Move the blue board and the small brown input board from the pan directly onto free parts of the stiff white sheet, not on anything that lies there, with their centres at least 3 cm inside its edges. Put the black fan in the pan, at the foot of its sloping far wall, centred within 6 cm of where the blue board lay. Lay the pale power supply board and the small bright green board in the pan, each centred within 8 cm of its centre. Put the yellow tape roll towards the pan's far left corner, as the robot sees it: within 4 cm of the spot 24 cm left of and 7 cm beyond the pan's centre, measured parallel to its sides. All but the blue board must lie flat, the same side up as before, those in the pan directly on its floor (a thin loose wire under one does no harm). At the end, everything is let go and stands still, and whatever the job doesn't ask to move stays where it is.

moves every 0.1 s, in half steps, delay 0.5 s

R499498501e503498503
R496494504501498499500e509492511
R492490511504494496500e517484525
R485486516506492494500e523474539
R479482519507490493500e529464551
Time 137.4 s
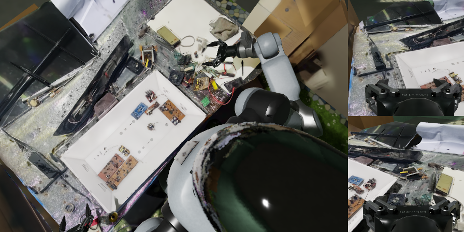C576 R535710381421556526529497596103e624678282 L394712206464561571588498547102e508679142

R472480517507486490500e533454563
R465478519507484490500e533444575
R456478516508482489500e530434586
R451484513507480487500e526426593
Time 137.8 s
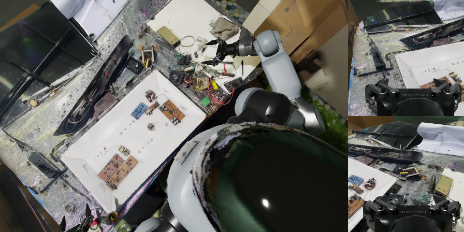C576 R534708383422557525527495596103e626676285 L394712206464561571588498547102e508679142

R439486507508478486500e516418603
R434490502507478484500e505410609
R425496491507476484500e492404613
R421504484506474483500e477400618
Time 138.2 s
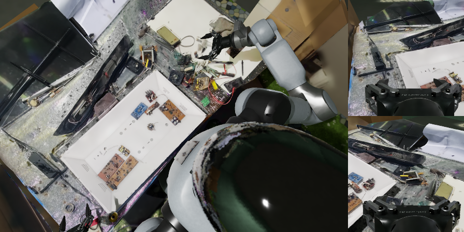C576 R528703387423560521517488598103e632666299 L394712206464561571588498547102e508679142

R418514472504474482500e461400619
R418524464503474480500e443400618
R418534452501474479500e426402612
R422542445501474479500e409406607
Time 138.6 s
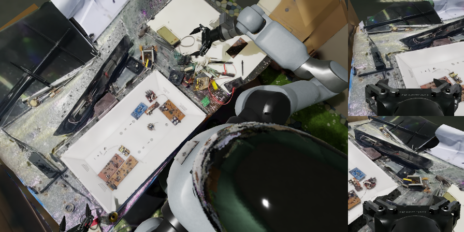C576 R515700388426566513502482598103e634650319 L394712206464561571588498547102e508679142

R427550437501474479500e395412598
R430558428500474480500e382422588
R439564425501476479500e370430577
R447568420503476477500e362442566
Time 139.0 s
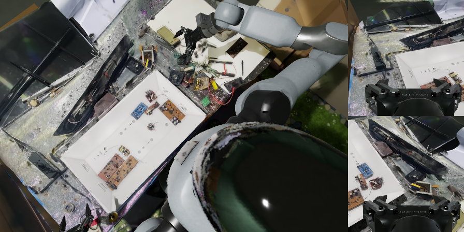C576 R500701384432573504485480597103e628632340 L394712206464561571588498547102e508679142

R458572414503476477500e359452552
R467572414501480479500e357462539
R475574414501480479500e359472526
R482570418503480480500e363480516
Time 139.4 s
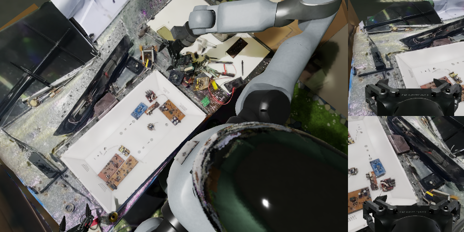C576 R483712370444582492464484592103e604613361 L394712206464561571588498547102e508679142

R488566424503482483500e373488507
R495562428503484486500e384492498
R500556435504486487500e395498492
R504548442504486487500e408500488
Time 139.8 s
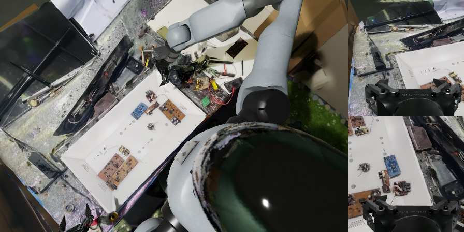C576 R474725353458590486449489585103e576604371 L394712206464561571588498547102e508679142

R504540450504488490500e422502488
R505532463504492493500e439504488
R505524472503494494500e456504490
R504514484e475502495
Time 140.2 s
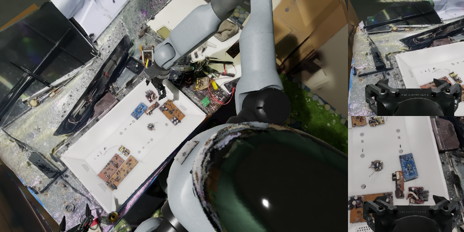C576 R471737338470594484438494579103e552601372 L394712206464561571588498547102e508679142

R503506494e489502497
hold
hold
hold
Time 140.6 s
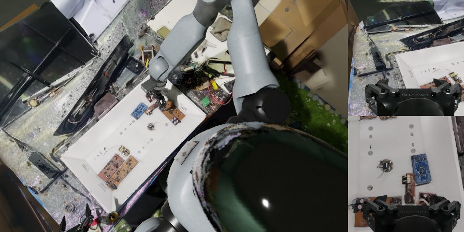C576 R472744329476596484433496574103e538601370 L394712206464561571588498547102e508679142

hold
R480508497500496500460
R460514495501492501460
R443516492503490503469
R439516491503488503488
R438516492503488503500e438510475
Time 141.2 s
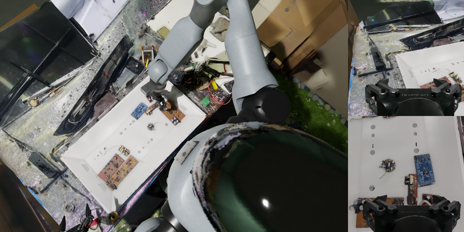C576 R472746328477596484432496573103e535602369 L394712206464561571588498547102e508679142

R436516493503488503500e440510475
R446528495503490503500
R456534493503494503500
R476526493
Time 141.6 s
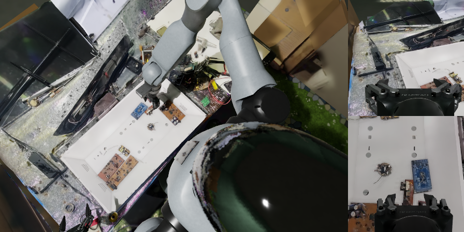C576 R465749326478596484428495569065e527604367 L394712206464561571588498547102e508679142

R483522494
R489524497
R491526494
R493520496
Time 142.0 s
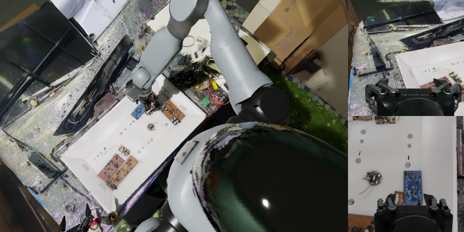C576 R455752325477596484424492564064e517607363 L394712206464561571588498547102e508679142

R491514497
R493510499
R493510499e503516503
R494510497e503518503
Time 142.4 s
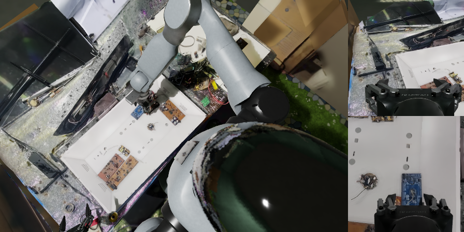C576 R451758324477596485423492563064e513612361 L394712206464561571588498547102e508679142

R496510499
R497510500
R496508501
R496504499
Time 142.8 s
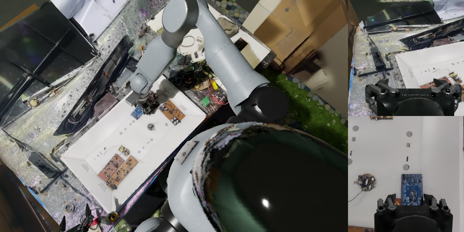C576 R451761323477596485423492563064e512615361 L394712206464561571588498547102e508679142

hold
hold
hold
hold
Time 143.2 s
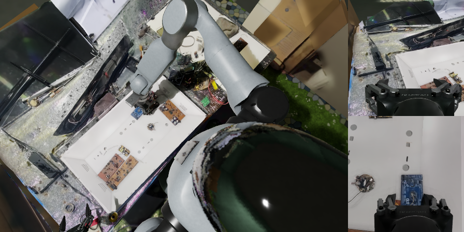C576 R450764323477596485423492563064e512618361 L394712206464561571588498547102e508679142

hold
R500500500500498500494
R500500500500498500494
R501500501500500500488
R501500501500500500488
R501500501500500500488
R501500501500500500488
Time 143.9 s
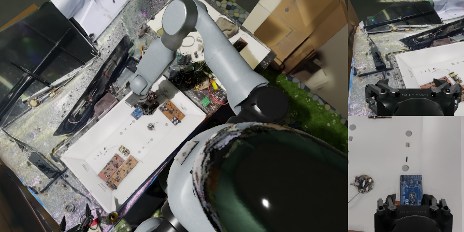C576 R449764323477596485423491563064e511618361 L394712206464561571588498547102e508679142

R501500501500500500488
R500500503500500500488
R499502504500500500488
R500502506500500500488
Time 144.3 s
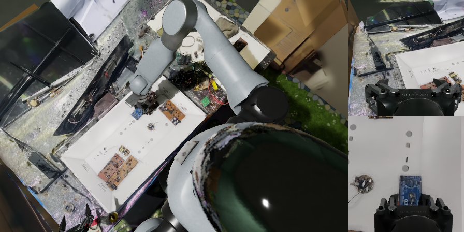C576 R449764323477596484422491563051e511618361 L394712206464561571588498547102e508679142

R499502507501502501488
R497502509501502501488
R497502509501500501494
R497502509501500501494
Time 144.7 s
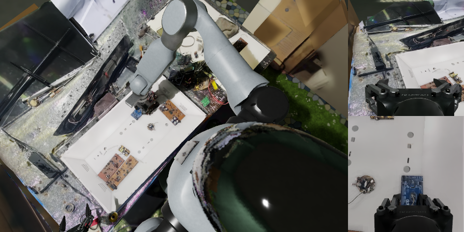C576 R450764322477596484422492562042e511618361 L394712206464561571588498547102e508679142

R497482509501502501494
R499464510503502500504
R497448506
R496442499
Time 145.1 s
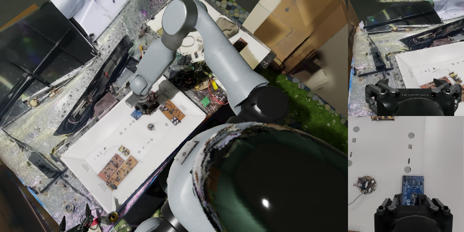C576 R450763321477596483422493562038e511618361 L394712206464561571588498547102e508679142

R499444499
R499446501
R500468500
R500488500
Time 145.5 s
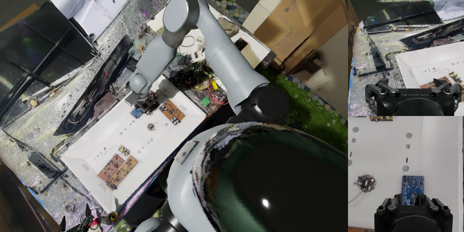C576 R450759323477596485423492563038e513614361 L394712206464561571588498547102e508679142

hold
hold
hold
hold
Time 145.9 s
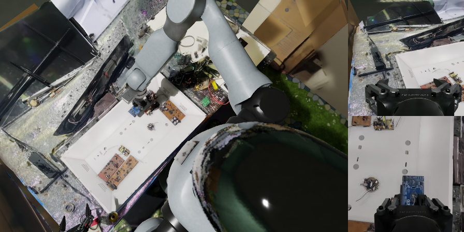C576 R450750323477596485423492563038e515607362 L394712206464561571588498547102e508679142

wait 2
R526494514499506501500
R551488528499514501500
R555488529500514500500
R555488527500512500500
R558486529500514500500e550470512
R564486535499516499500e552468512
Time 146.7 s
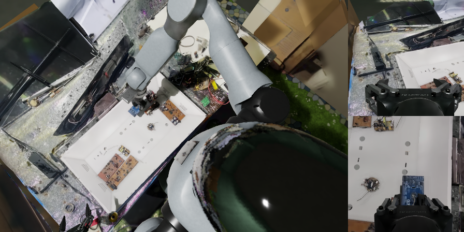C576 R450748323477596484423491563038e517606362 L394712206464561571588498547102e508679142

R564486532499516501500
R564486535499516501500
R564486529500516500500
R561486532500516500500
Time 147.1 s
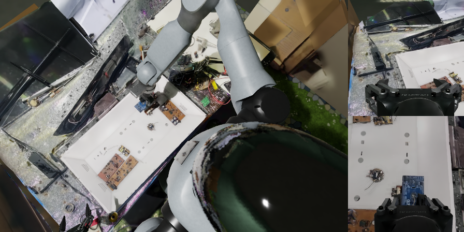C576 R461746329475596487430491570038e527603367 L394712206464561571588498547102e508679142

R565488531499516501500e564478504
R562490534499516501500e561478501
R562492534500514500500
R564494535500516500500
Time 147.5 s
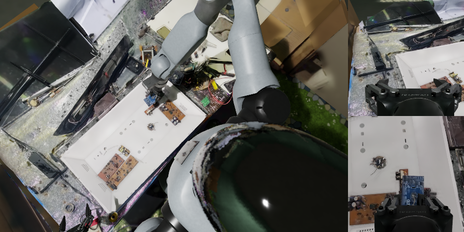C576 R473743336473596489438492578038e540598370 L394712206464561571588498547102e508679142

R562496534500516500500
R562496534499516501500
R562498536499516501500
R562500534499516501500
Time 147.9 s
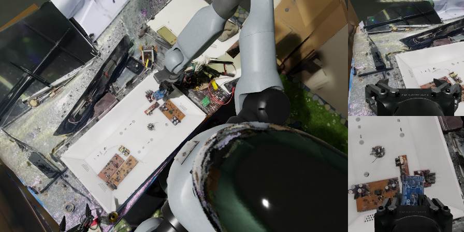C576 R486741342472596492447492585038e553595371 L394712206464561571588498547102e508679142

R561498532500516500500
R564498532500516500500
R562500534499516501500
R562500534499516501500
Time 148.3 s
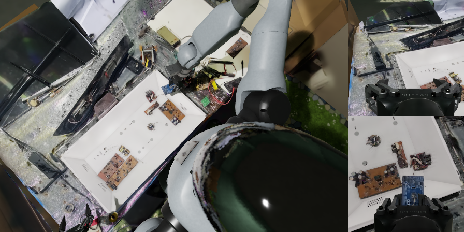C576 R498740349471595495457492590038e568593370 L394712206464561571588498547102e508679142

R564500535500516500500
R561498538500516500500
R562498536500516500500
R564500541501518501500
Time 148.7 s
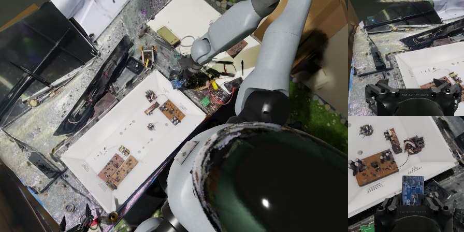C576 R511740356470595498467492594038e582593367 L394712206464561571588498547102e508679142

R564500538501518501500
R565500539500516500500
R568500542500516500500
R568500542501516499500
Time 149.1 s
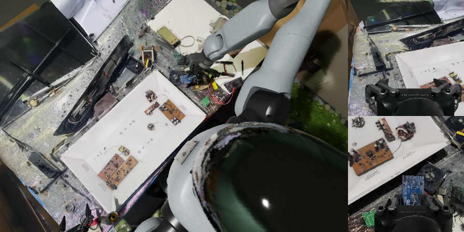C576 R523740362470595500478493597038e592591362 L394712206464561571588498547102e508679142

R568500539501516499500
R568498539500516500500
R570498541500516500500
R568498542501518499500
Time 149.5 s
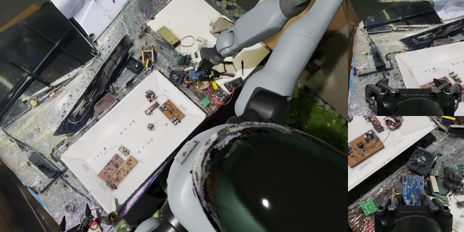C576 R535740368468595503489493599038e596587359 L394712206464561571588498547102e508679142

R568498542501518499500
R568500539501516499500
R570500541501516499500
R570498541500516500500
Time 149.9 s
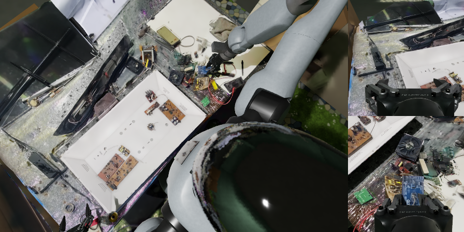C576 R548740375468595506501494600038e597583357 L394712206464561571588498547102e508679142

R568498542500516500500
R568498542501516499500
R568500539501516499500
R567500538500516500500
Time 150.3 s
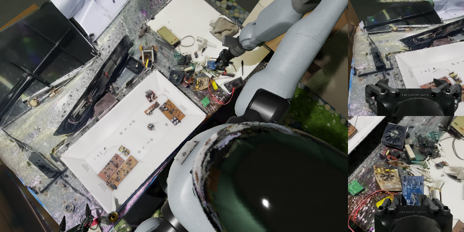C576 R560741382470595510513494599038e597582356 L394712206464561571588498547102e508679142

R568500539500516500500
R570498541501516499500
R568498539501516499500
R568498539500516500500
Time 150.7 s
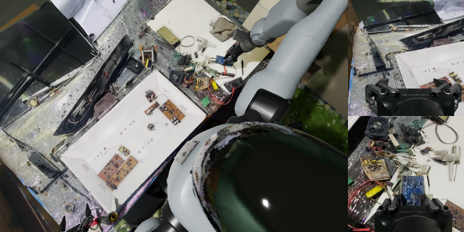C576 R573740389471595513525494597038e598582355 L394712206464561571588498547102e508679142

R570500541500516500500
R568500539501516499500
R568498539501516499500
R568498539501516501500
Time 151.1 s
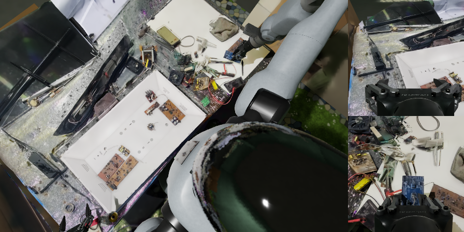C576 R586740396472595516536495593038e600584356 L394712206464561571588498547102e508679142

R568498539503514500500
R570498538501514499500
R570498541500516500500
R570498541501516499500
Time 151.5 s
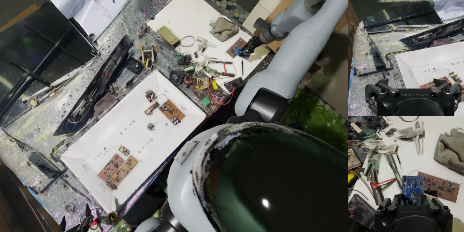C576 R598740403474595518547496588038e602588356 L394712206464561571588498547102e508679142

R570500541501514499500
R571500539500514500500
R571500539501514499500
R561522535500512497500
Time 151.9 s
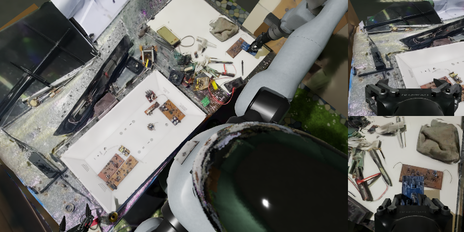C576 R610740410475595521556496583038e605593356 L394712206464561571588498547102e508679142

R551544528500510497500
R538550524503508500500
R523552514
R510550510
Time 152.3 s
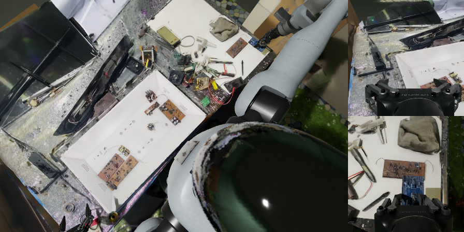C576 R621741416476594523564497577038e608599356 L394712206464561571588498547102e508679142

R501546507
R501534510
R501526510
R501520507
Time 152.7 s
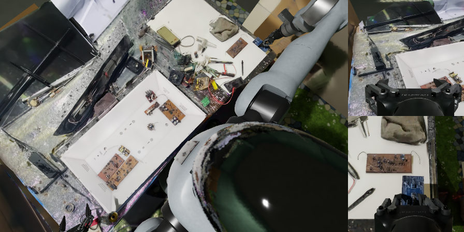C576 R632749421479595525569497572038e614612354 L394712206464561571588498547102e508679142

R501516507
R501514507
R501510507
R501510504
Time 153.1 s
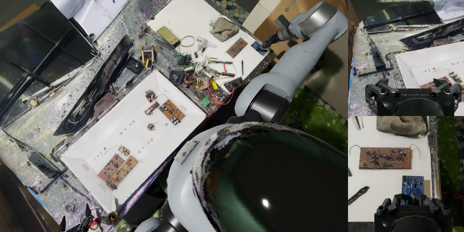C576 R632758421479595525570497572038e617622352 L394712206464561571588498547102e508679142

R501508504
R500510503
R501508504
R500504503
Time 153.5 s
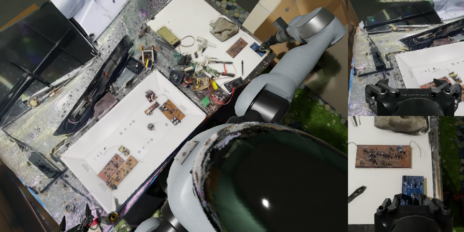C576 R633762422479595525570496572038e618626351 L394712206464561571588498547102e508679142

hold
hold
hold
hold
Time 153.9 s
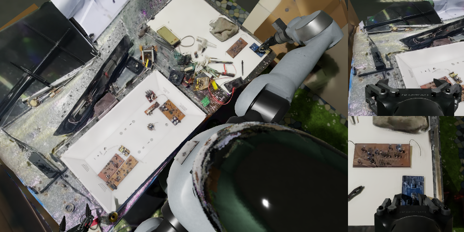C576 R633764422480595525570496572038e618629350 L394712206464561571588498547102e508679142

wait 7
R500502497497502500514
R500502497497500500514
R501502499500500500511
hold
hold
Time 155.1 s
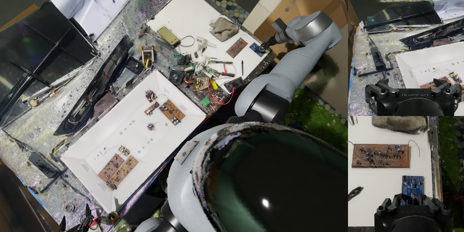C576 R633764423480594526570496572038e618629350 L394712206464561571588498547102e508679142

hold
hold
R501474499
R501450499
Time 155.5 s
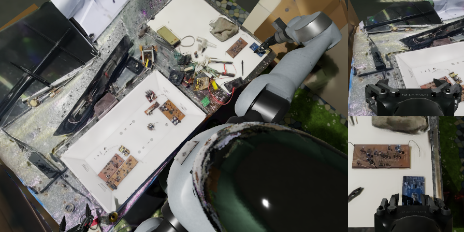C576 R632764423479595525570496571049e618630350 L394712206464561571588498547102e508679142

R503428500
R503424500500496497500
R493430484500490497500
R483432477499488499500
R473446465497484497500
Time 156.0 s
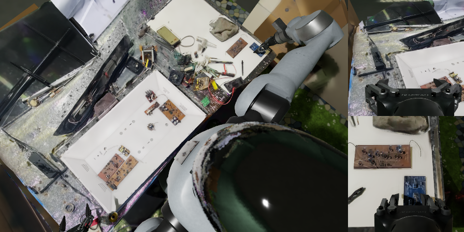C576 R632764422479594525571497571050e618628351 L394712206464561571588498547102e508679142

R464454459499480499500
R456472451499478499500
R454482449499476499500
R447490448499474499500
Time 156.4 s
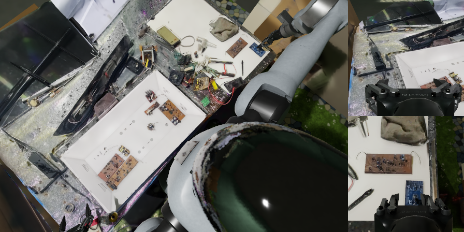C576 R631750422478594526569496572050e614613355 L394712206464561571588498547102e508679142

R450494451500474497500
R447496451500474500500
R445496451500474500500
R447494451499474499500
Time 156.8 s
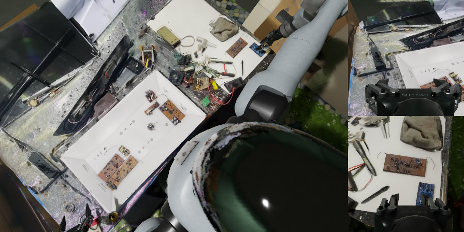C576 R624741414477595522559496581050e607600357 L394712206464561571588498547102e508679142

R446494452500474500500
R446496452500474500500
R446496449499472499500
R445494454500472500500
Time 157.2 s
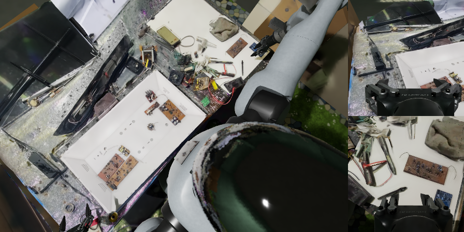C576 R613741402474595517541495591050e601592359 L394712206464561571588498547102e508679142

R445494454500472500500e490476493
R447496451500474500500e496476490
R443494455500474500500
R446496455500472500500
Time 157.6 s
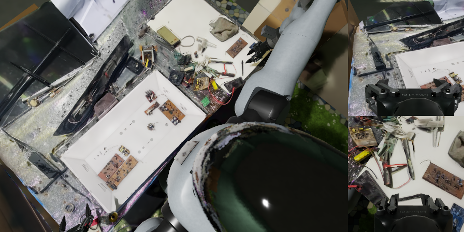C576 R604741391472595511523495597050e596588360 L394712206464561571588498547102e508679142

R445496457500472500500
R449496452499474499500
R446496452500474500500e489482494
R447496451500474500500e490484496
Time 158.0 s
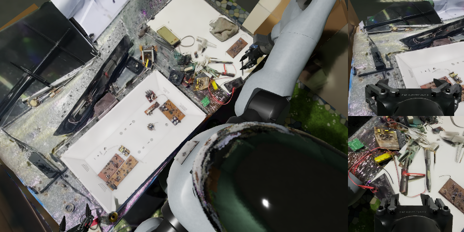C576 R594741381471596505503495600050e592583359 L394712206464561571588498547102e508679142

R446496452500474500500
R446496455501472499500
R446496452500472500500
R446496449499474499500
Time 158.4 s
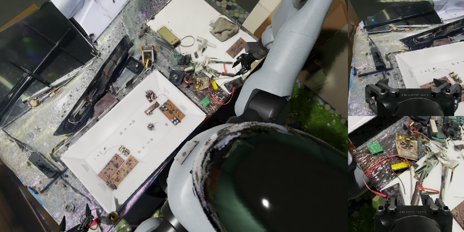C576 R584741371471596499484496599050e589580359 L394712206464561571588498547102e508679142

R449498452499474499500
R446498452500474500500
R449498452500474500500
R447500451500474500500
